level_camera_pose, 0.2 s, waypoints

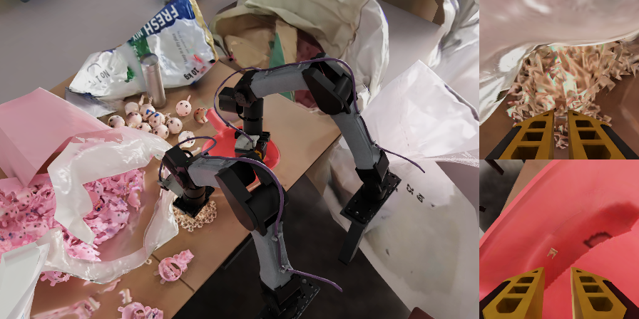R 36 1087 817, -2 86 -50, -97 11 22, 23. L -129 1111 668, -10 98 16, 57 -7 82, 9. Camera 1137, 0 80 60, 100 0 0
R509772454498586450403511522023 L468778417490598516557493582009

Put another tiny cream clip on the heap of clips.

R510772453499586449404513523022 L467776416487598516557494582000
